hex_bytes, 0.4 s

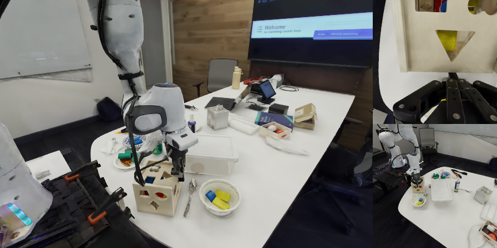R -26 463 493, 9 100 -2, 17 0 99, 0. Camera 586, -1 44 90, 100 2 0

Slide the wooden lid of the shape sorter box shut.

8078027FF800800800FFF
